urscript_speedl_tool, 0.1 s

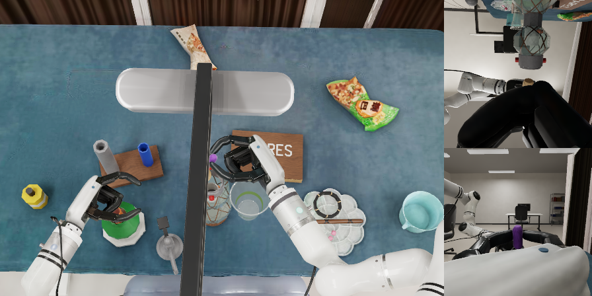R -22 875 376, -97 -23 -3, -3 0 100, 13, tips 2 103 113, -13 117 145, -18 70 92, -34 75 80, -51 77 69. L -174 994 342, 100 2 8, -8 3 100, 50, tips 0 91 126, 16 135 147, 20 69 88, 37 74 78, 53 77 69. Camera 1209, 0 91 42, 100 0 0

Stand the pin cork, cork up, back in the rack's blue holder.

speedl(in_tool([0.020, -0.027, -0.023, -0.01, 0.56, 0.01]), a=5) # right
rq_move(255) # right
set_thumb([0.000, 0.000, 0.000]) # right
set_index([0.000, 0.000, 0.000]) # right
set_middle([0.000, 0.000, 0.000]) # right
set_ring([0.000, 0.000, 0.000]) # right
set_little([0.000, 0.000, 0.000]) # right
speedl(in_tool([-0.108, -0.011, 0.114, 0.13, -0.64, -0.01]), a=5) # left
rq_move(132) # left
set_thumb([0.000, 0.000, 0.000]) # left
set_index([0.000, 0.000, 0.000]) # left
set_middle([0.000, 0.000, 0.000]) # left
set_ring([0.000, 0.000, 0.000]) # left
set_little([0.000, 0.000, 0.000]) # left
